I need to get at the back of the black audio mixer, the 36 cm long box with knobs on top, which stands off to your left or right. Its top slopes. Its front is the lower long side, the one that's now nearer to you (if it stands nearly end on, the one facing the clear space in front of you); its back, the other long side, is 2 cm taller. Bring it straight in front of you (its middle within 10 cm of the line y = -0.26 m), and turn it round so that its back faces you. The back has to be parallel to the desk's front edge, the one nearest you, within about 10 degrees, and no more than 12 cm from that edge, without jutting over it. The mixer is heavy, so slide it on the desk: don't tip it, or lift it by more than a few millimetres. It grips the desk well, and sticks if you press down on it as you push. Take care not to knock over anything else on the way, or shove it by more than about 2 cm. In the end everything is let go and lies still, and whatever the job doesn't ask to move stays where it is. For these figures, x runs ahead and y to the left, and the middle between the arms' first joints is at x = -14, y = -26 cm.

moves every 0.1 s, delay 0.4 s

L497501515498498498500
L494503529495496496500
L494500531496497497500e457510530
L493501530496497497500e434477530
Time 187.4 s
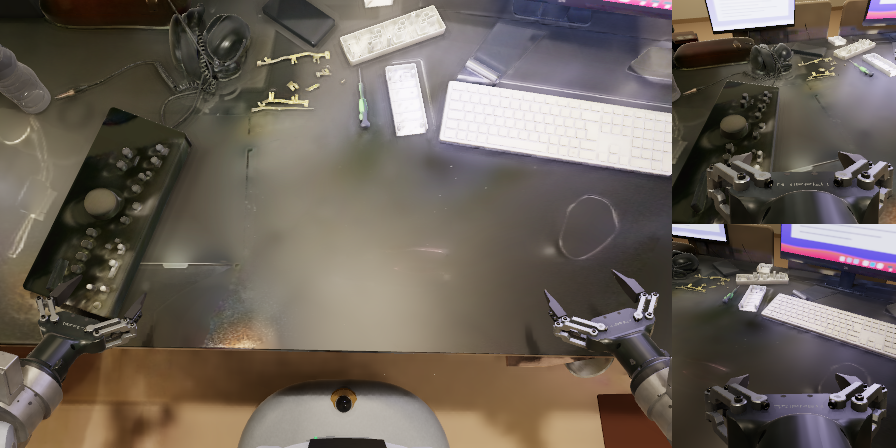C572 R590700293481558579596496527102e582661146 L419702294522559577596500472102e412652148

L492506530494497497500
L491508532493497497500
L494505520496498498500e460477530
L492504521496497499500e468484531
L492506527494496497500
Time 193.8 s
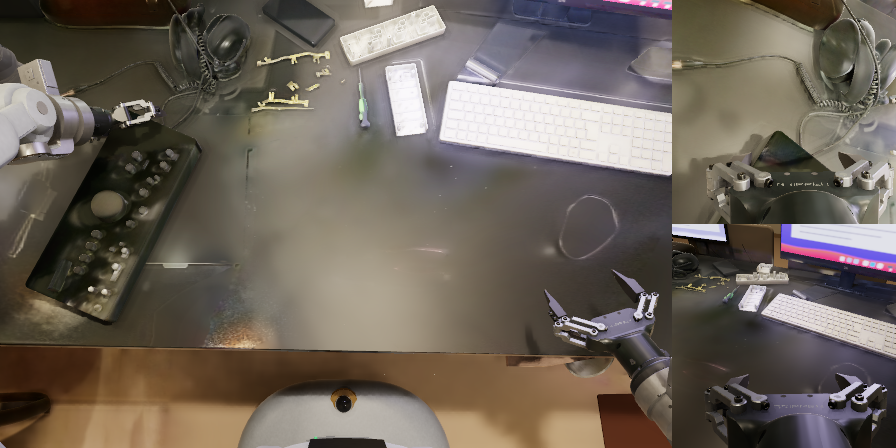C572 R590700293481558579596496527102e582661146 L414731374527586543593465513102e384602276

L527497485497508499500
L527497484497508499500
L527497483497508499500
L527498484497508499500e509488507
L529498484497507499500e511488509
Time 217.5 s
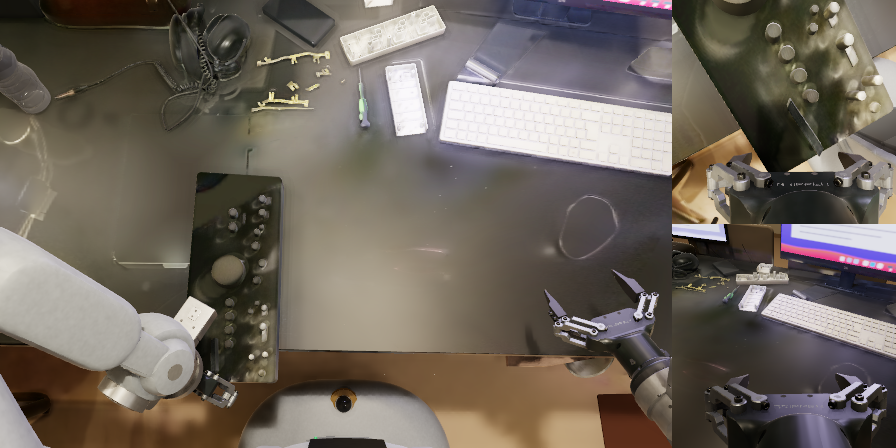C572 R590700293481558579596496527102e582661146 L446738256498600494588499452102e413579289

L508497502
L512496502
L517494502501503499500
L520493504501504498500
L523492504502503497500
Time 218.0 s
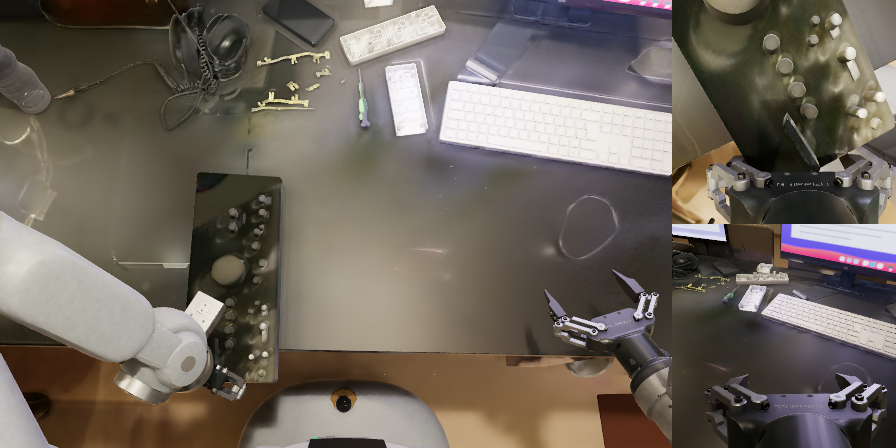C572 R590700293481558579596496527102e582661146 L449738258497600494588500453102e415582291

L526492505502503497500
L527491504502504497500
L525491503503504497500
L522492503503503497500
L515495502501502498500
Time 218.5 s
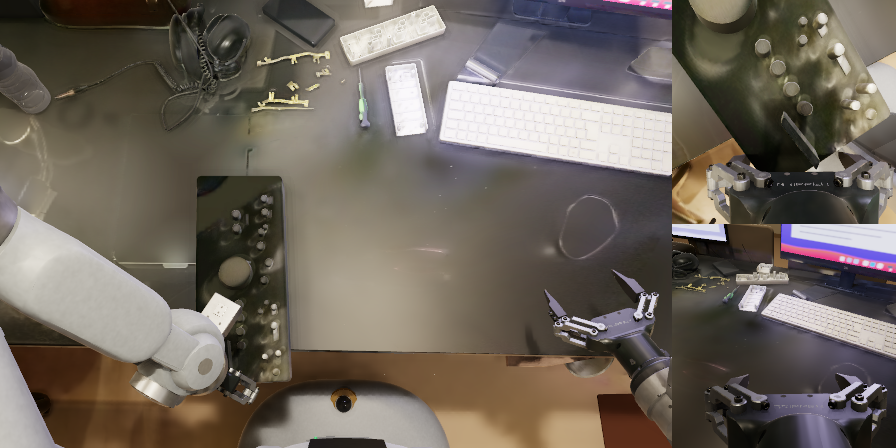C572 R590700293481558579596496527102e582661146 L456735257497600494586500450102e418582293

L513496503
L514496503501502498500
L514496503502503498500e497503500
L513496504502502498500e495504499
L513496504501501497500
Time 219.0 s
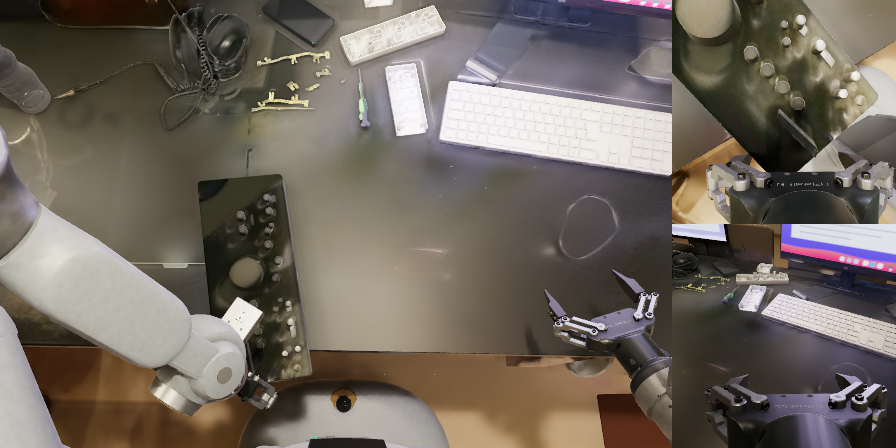C572 R590700293481558579596496527102e582661146 L462732256498600495585499447102e421581294

L513496504501501497500
L514496504501501498500
L513497504502502498500
L509498504502502498500e496503500
L508499505e494502499
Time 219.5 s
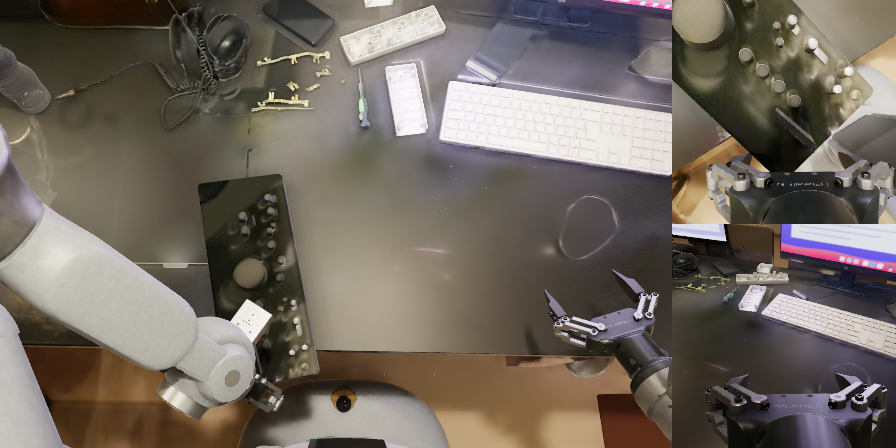C572 R590700293481558579596496527102e582661146 L465731256499600496583499445102e421582294

L508499505
L508499505
L508499505
L508499505
L507499505
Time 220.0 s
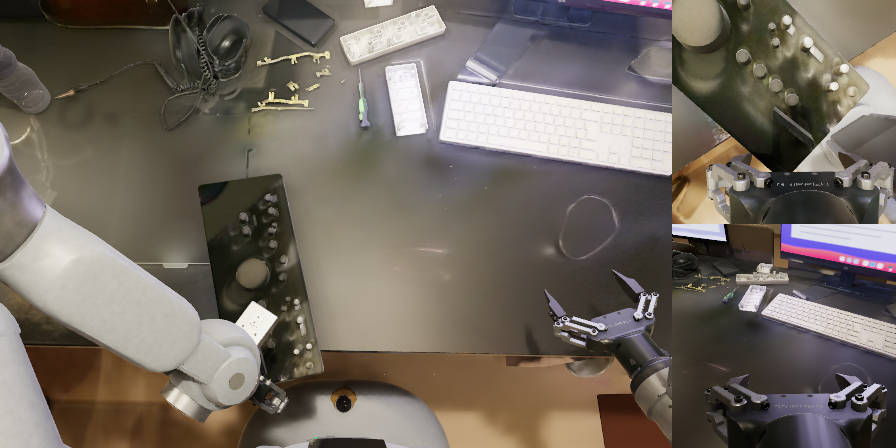C572 R590700293481558579596496527102e583660146 L466731256499600496583499444102e420582294

L507499505
L508499505
L508499505
L507499505
L507499505
L508499505
R491501497501494497500 L493496502501507498500
R483501494501487494500 L479494498501513498500
R485502494500489496500 L477495498500509499500
R485502494501489496500 L474495494499510500500
R482503493501487494500e521482499 L469493497500514500500
R485504493500490495500e520483500 L472494496500510501500
R484503493501489495500 L473492503500510500500
R481502493501486494500 L471489509500514499500
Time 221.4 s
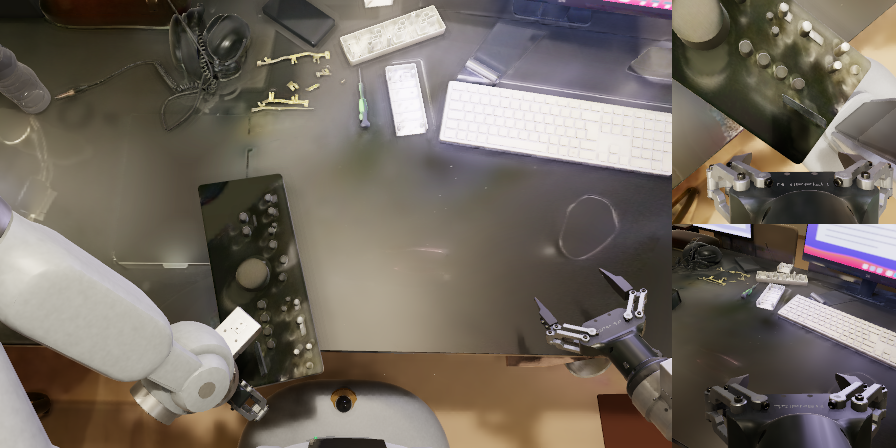C572 R583700291472558576590488542102e588656145 L459729255501600496572497430102e417576289

R485502494500489495500 L474490511501510501500
R484501494501489495500 L479490517501510501500
R480502493502486495500 L480487524500514500500
R484502494501489496500 L481489525501510501500
R485503494500489495500 L484490528502510501500
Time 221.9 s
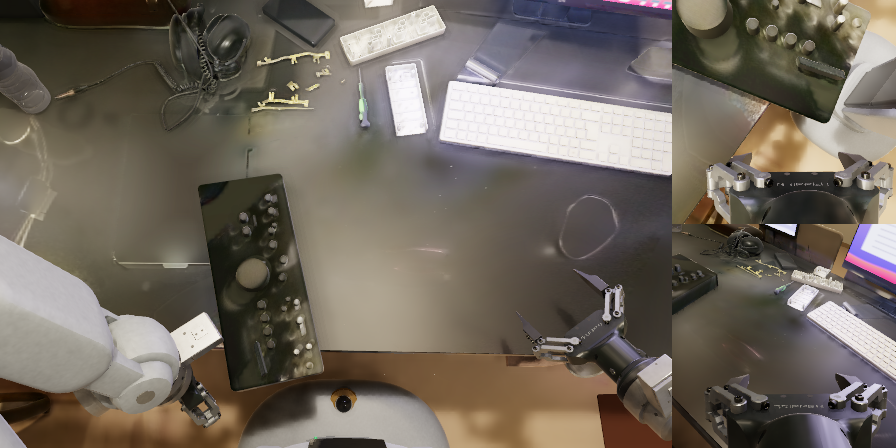C572 R576701289463561570578479559102e597650146 L445725256500600496555496417102e413565281

R481502493501487494500 L487488531501514500500
R483500494501489495500 L488490530501511500500
R483501493501489495500 L494493532501511500500
R481502492502486494500 L499493536501514500500
R483501494501488496500 L501494534502511500500
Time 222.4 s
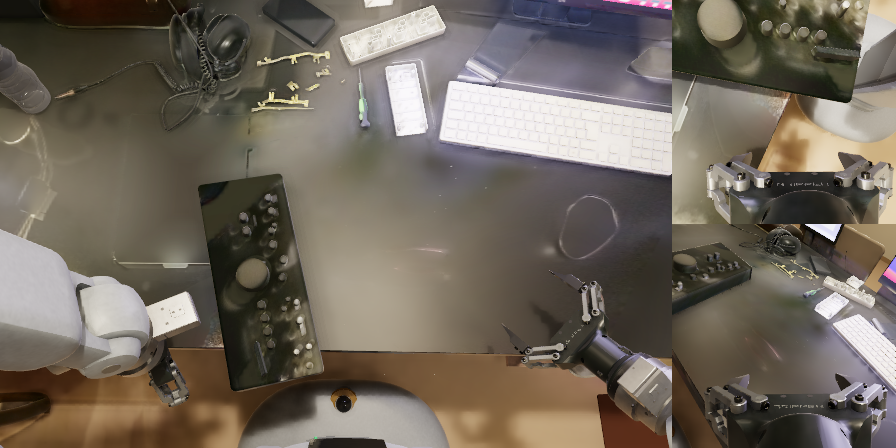C572 R567702286455563563562471573102e604647149 L438719266500600494534495406102e416555275

R484501494500489496500 L506496533502511500500
R481501494501487494500 L511498535501514500500
R483500494502489495500 L510499531501511500500
R483500494502488496500 L509499530501511500500e499506505
R481501493501486495500 L512499533500514500500e498508507
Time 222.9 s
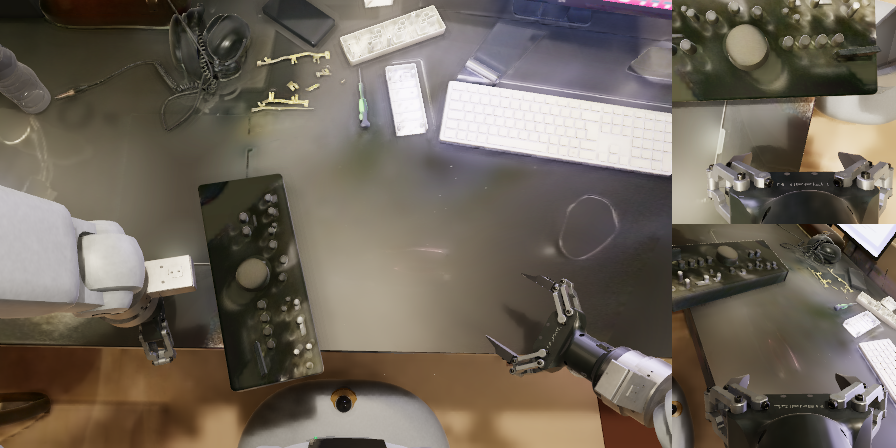C572 R560703284449567554543466583102e612644155 L438716280499600494514495401102e422551274

R484501495501489495500 L511499530501511499500
R484500495502489495500 L511499531501512499500
R481501493502486494500 L512499532500514500500
R483500494501488495500 L511498531501511500500e498508507
R484500494501488495500 L510498531501511500500e493510506
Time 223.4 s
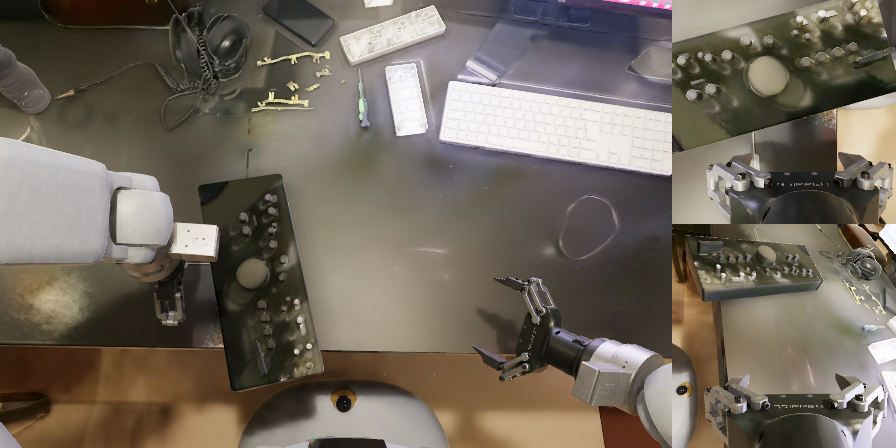C572 R551703281445571544522461589102e622642163 L443716294498600495492495400102e425554278

R482501493502486494500 L513499533500513499500
R484501494501489496500 L512499531501511499500
R484501494501489496500 L510498531501511499500
R482501494502487494500 L512498533501514500500e499512509
R485500495502488495500 L511498531502511500500e493513508
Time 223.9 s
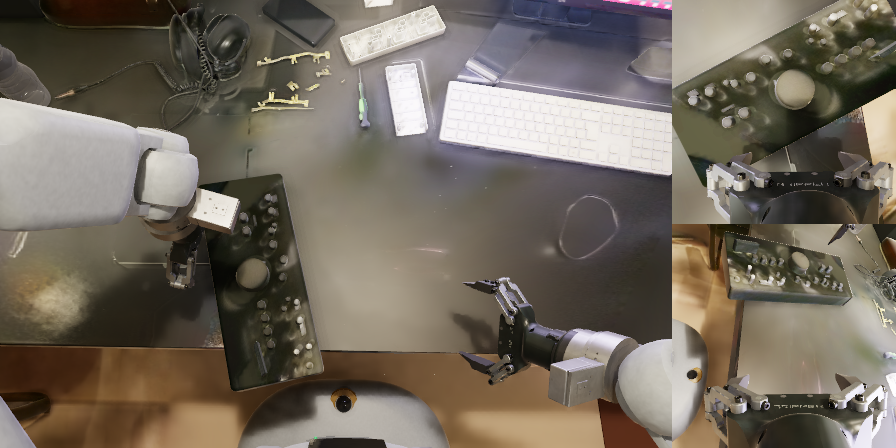C572 R543704279444576534498458591102e631639176 L449716307497600494469493405102e427557281

R485500493501488495500 L512499530501511499500
R482502493501487494500 L512499533500514499500
R486501494502489494500 L511498531501511499500
R485500495502488495500 L511498531501511500500e497514509
R480499494502486495500 L512498533500514500500e497518511
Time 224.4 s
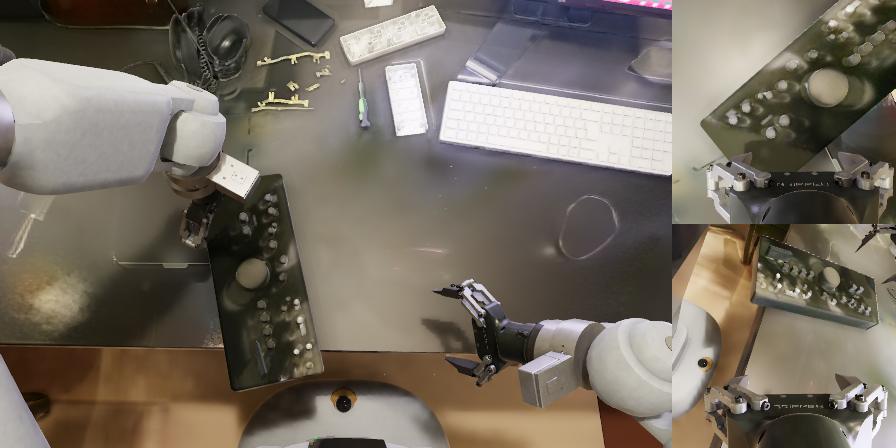C572 R534705276445580523474458587102e639637196 L455715321497600494447493416102e430563286

R481497498502489497500 L513498530501510499500
R481498498502489497500 L511497532502510499500
R481500495502487495500 L513498533500514499500e503518511
R481499496501490497500 L510498529501511500500e498518509
R482499496501489497500e487516535 L511498531501510499500
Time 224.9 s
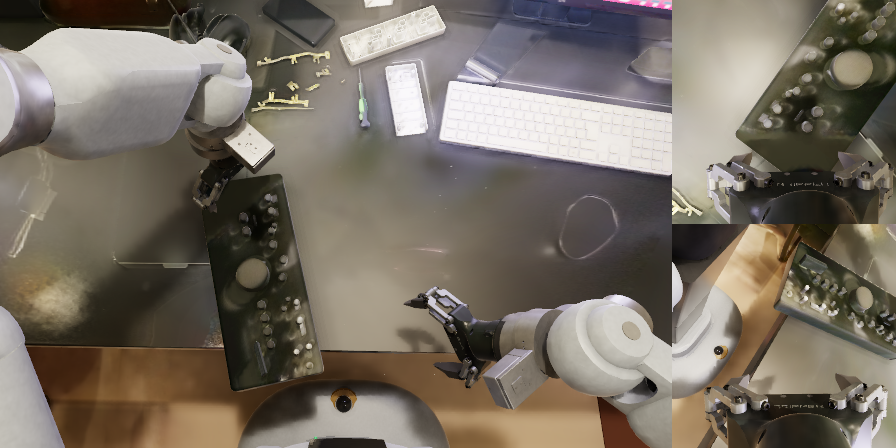C572 R527706273450586513452460578102e637648211 L461715335496600495430494429102e432570291

R482501495502487495500e485514544 L513498533500513499500
R485501497502489495500 L511498531501511500500
R481500495501488495500 L505497518502504500500e493513504
R479501494502485494500e474511551 L500498506e484510501
R474501493502482494500e476494565
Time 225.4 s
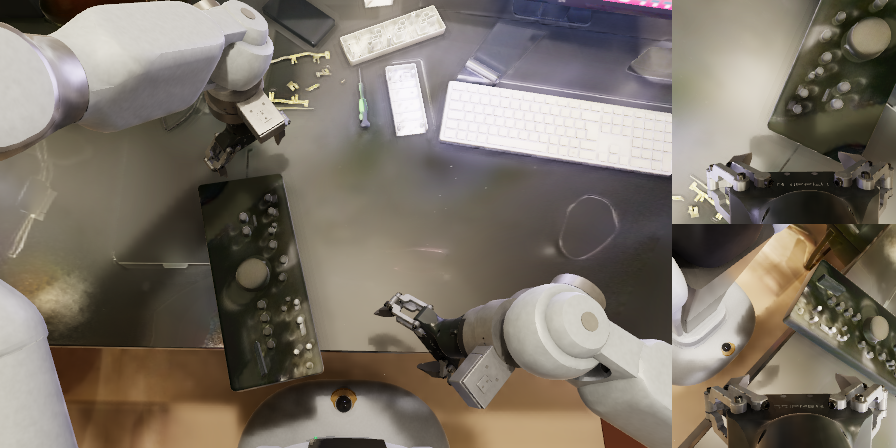C572 R519707270455589506435463567102e629660225 L467715347496600494416493446102e434576295

R477502494502482492500 L502500500
R478502494503482491500
R478502493503482492500e466469570 Le489508500
R473503492502485493500 Le487509500
R469504492502489494500
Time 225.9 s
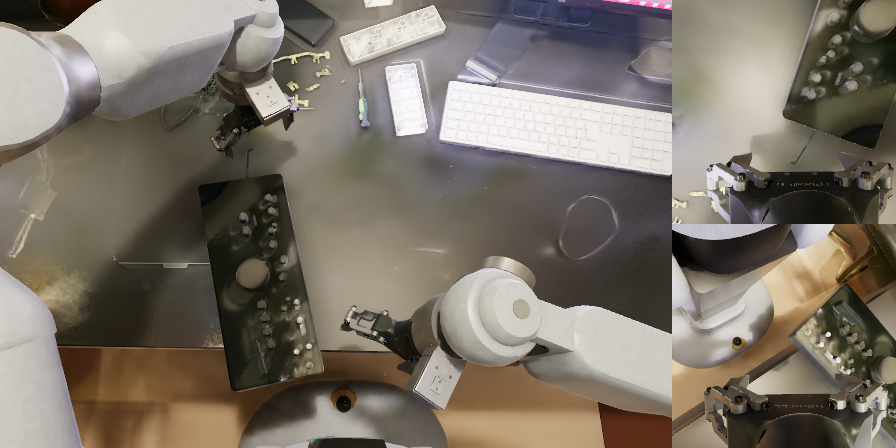C572 R508707267465594497416471546102e618662250 L468714351496600496414494449102e433581297

R478503494501494497500e468483534
R478502493e473485525
R472503492 L500499501
R465503488 Le489508500
R479502493e473487518 Le489509500
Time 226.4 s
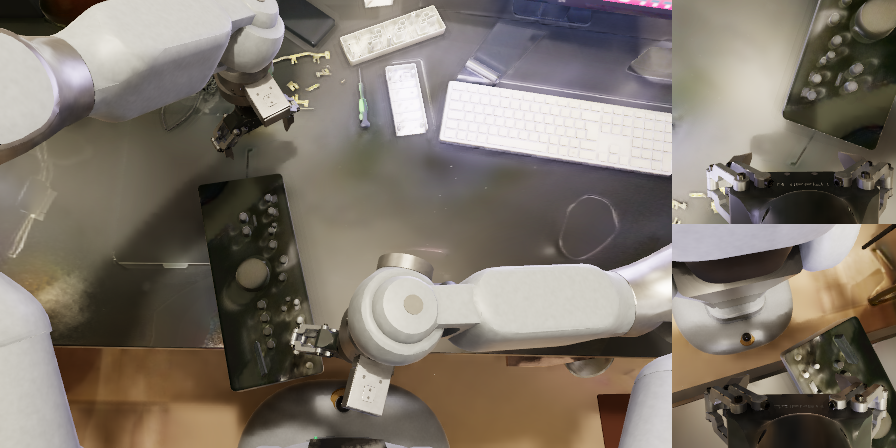C572 R495708262476597492406478525102e600653278 L468714351496600496414494449102e430583297

R478502492e473482519 L501501499
R472503494
R468504489
R478503493e472487512
R483503494e476482512 Le492507500
